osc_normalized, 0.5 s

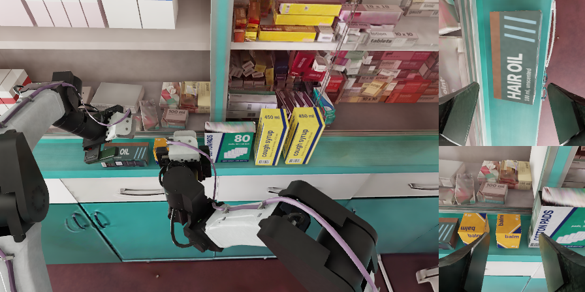R 422 67 1039, 100 2 -1, 2 -100 5, 61. L 490 280 976, 25 -49 -83, -96 -3 -28, 86. Camera -8 14 1591, 63 -4 -78, -2 -100 3

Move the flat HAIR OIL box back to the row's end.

[0.000, 0.000, 0.000, 0.000, 0.000, 0.000, -0.42, 0.002, -0.006, -0.083, -0.003, 0.067, 0.007, -0.99]
